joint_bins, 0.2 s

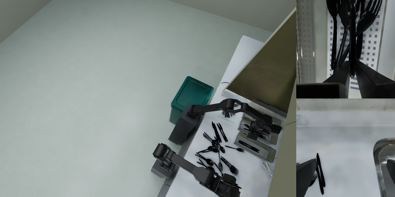R joints -1 70 75 -44 0 0, 353 -229 282, 78 -1 -63, -1 -100 0, 85. L joints 9 123 100 -59 -12 5, 435 330 54, 11 23 -97, 10 -97 -22, 5. Camera -63 -363 1263, -23 37 -90, 85 52 0

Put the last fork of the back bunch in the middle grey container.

128 128 128 128 128 128 253 129 131 123 136 128 130 58
